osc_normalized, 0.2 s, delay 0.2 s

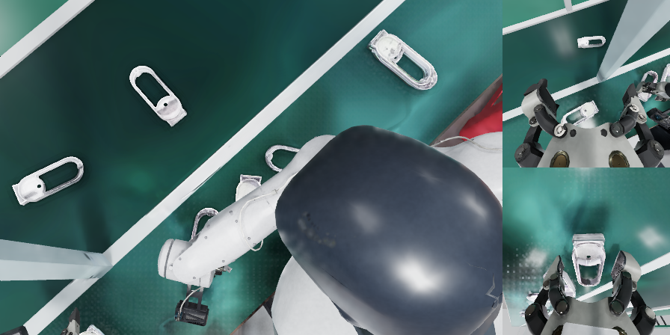R 249 183 26, -1 2 -100, 81 59 0, 92. L 355 452 260, 76 -30 -57, -35 -94 2, 121. Camera 153 111 1370, 13 -13 -98, -68 -73 0

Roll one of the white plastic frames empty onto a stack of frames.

[-0.001, 0.002, -0.004, -0.003, -0.003, -0.003, 0.15, 0.000, 0.000, 0.000, 0.000, 0.000, 0.000, -1.00]
